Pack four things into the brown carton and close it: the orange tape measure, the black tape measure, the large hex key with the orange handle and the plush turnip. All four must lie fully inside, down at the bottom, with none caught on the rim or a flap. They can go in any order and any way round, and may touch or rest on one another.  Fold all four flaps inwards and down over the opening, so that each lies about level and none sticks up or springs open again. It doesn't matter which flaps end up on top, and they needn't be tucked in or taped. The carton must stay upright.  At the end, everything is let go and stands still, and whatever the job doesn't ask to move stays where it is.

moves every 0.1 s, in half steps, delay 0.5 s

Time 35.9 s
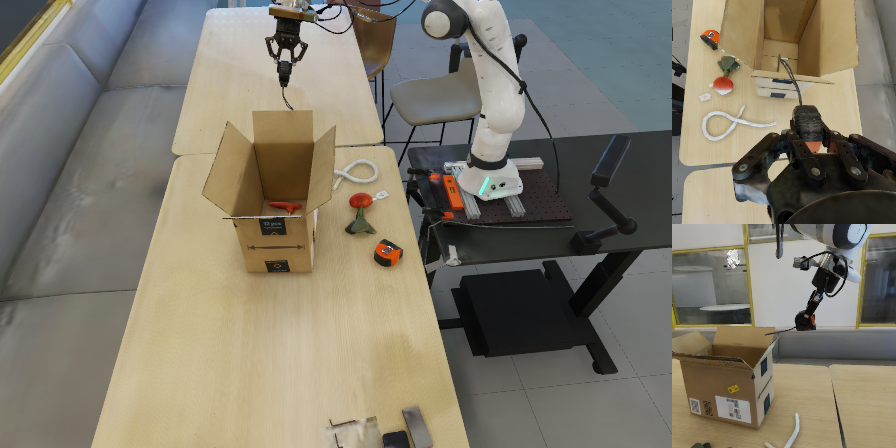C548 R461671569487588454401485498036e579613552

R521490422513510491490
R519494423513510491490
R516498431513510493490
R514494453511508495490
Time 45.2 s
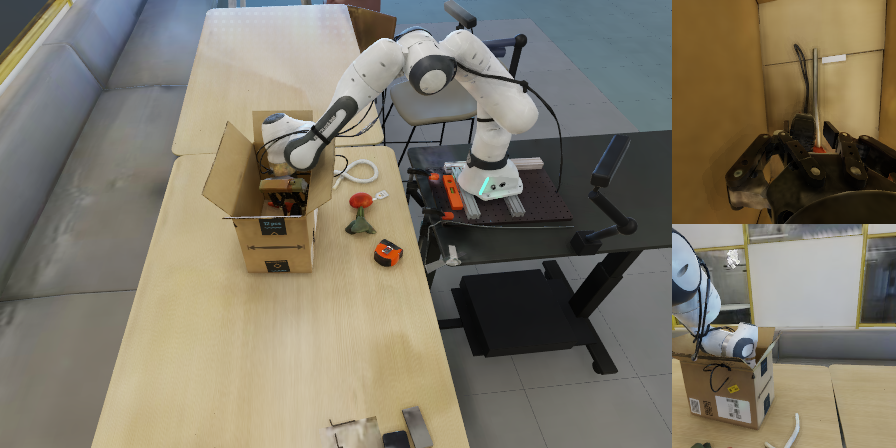C548 R467763499512597481402514510054e560635522

R484330505498502498500
R495322510498504498500
R505326514498506500500
R520334518500508502500
R532340519500508502500
R554346523502508502500
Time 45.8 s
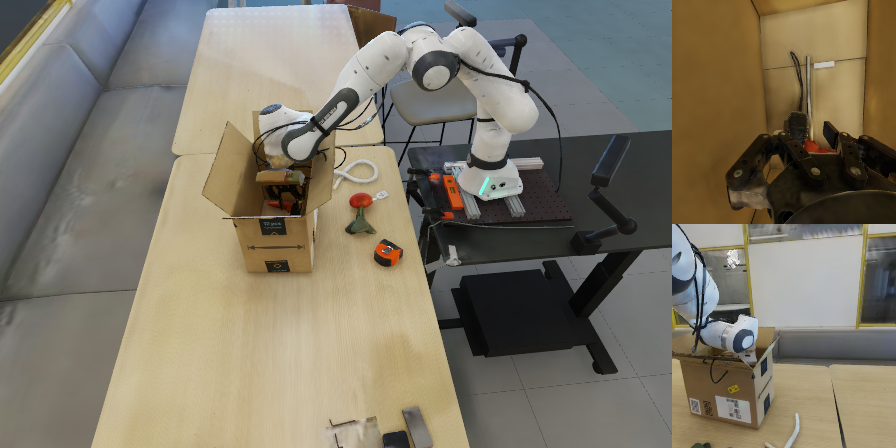C548 R464752499511598481401513510054e563631522

R570350525502508502500
R590358526504508504500
R606364528506510505500
R626378528507510507500
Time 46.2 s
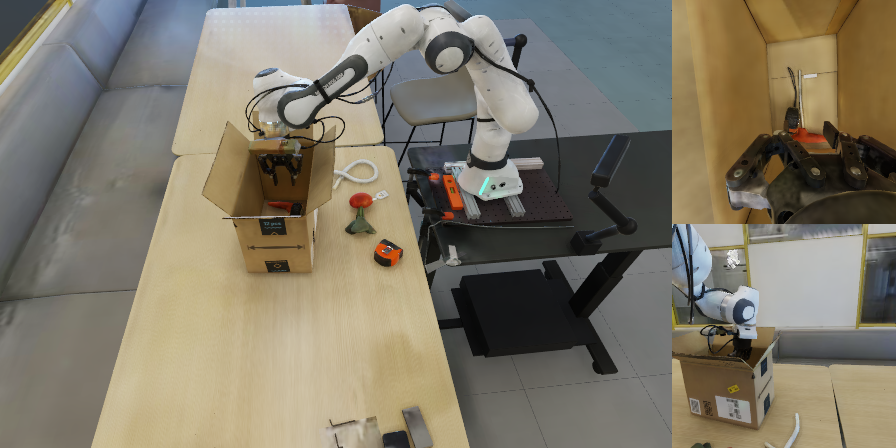C548 R463725500508597478401510511054e571620524

R640388527509510507500
R640418525509508507534
R632442524509508507534
R618464523509508509532
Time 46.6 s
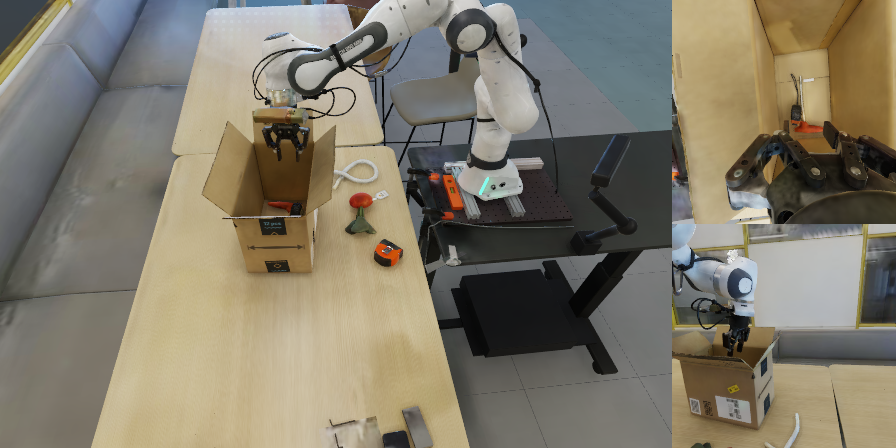C548 R469703502503597475401506513054e584609527

R608484522511510509524
R604496522513510511515
R601502519513508511506
R599512517515508511500
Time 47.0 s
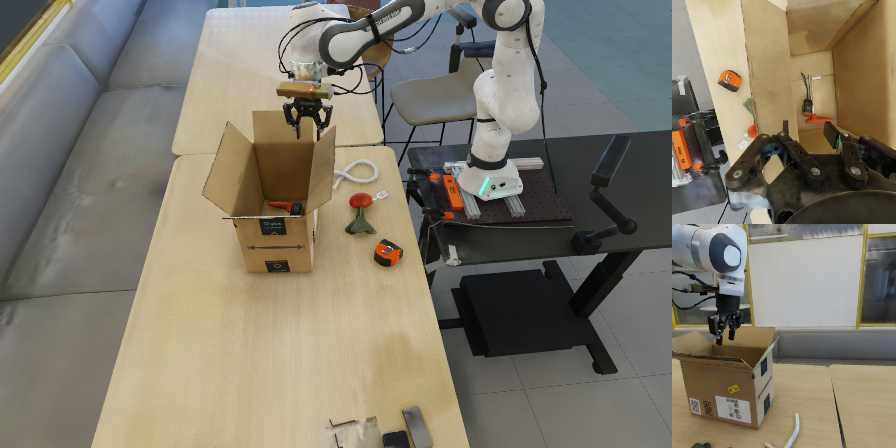C548 R486686504499597477401503516060e603598532

R597522517515508511500
R591528516515508511500
R581542519515510509500
R570552523515510509500
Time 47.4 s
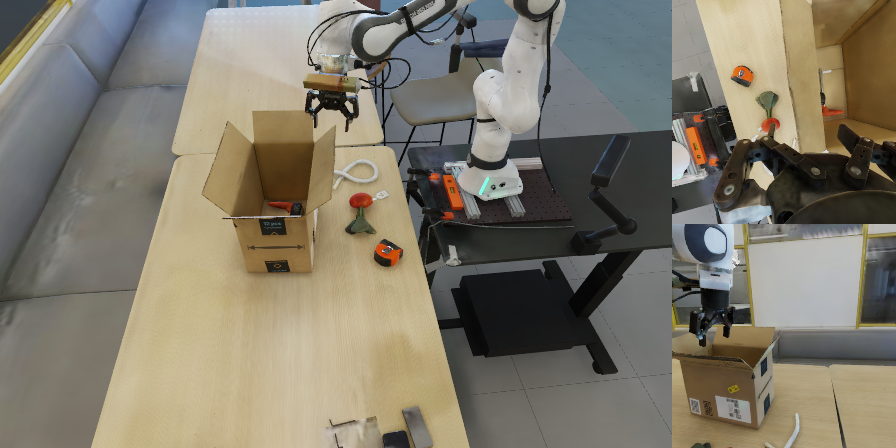C548 R501684507496598479402500519088e620594536

R560558524515510509500
R548568526515508507500
R540572528516508505500
R529574529516508503500
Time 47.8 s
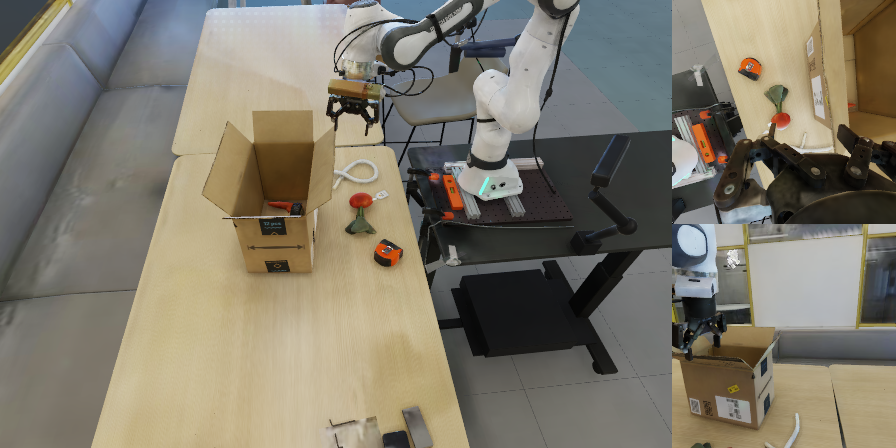C548 R515688508493598483402497520087e634594540

R518578528516508503500
R510580527516508503500
R502582526514508501500
R494586526514506499500
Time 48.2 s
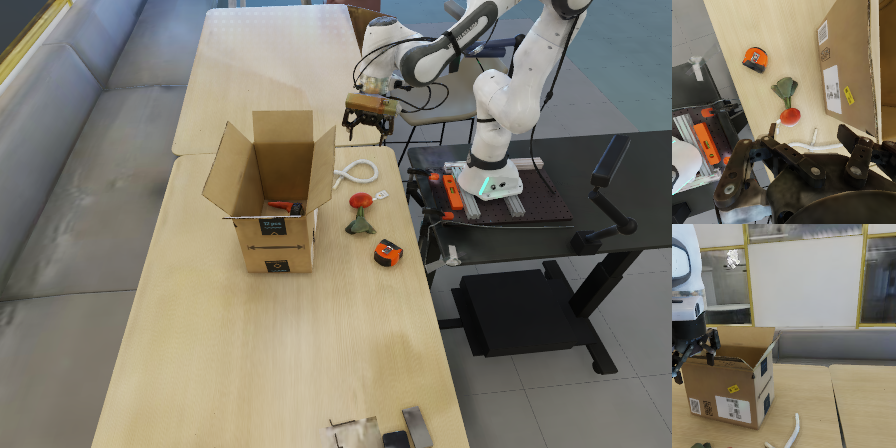C548 R526699509492599487403495523087e641594541

R486590525514506497500
R480590522512506497500
R476594522512506497500
R472596522510506497500
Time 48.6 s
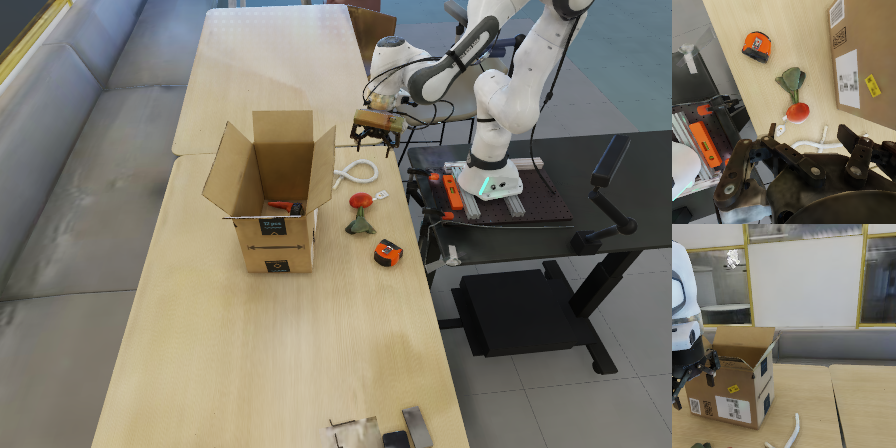C548 R531711512492599491403494525087e641594540

R470594519511506495500
R466596519509506495500
R460594516507506495500
R457586514507506495500
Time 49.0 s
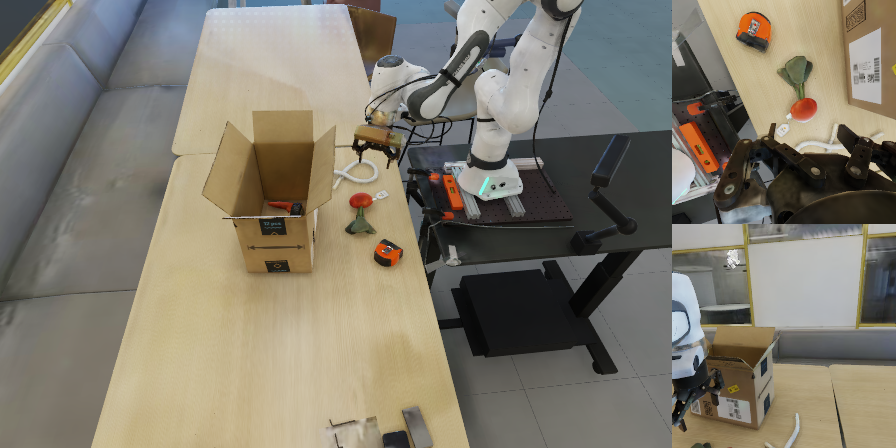C548 R533724515494600495404496527087e632594537

R455568510504504496500
R455558508504504498500
R457548506
R459542504502504500500
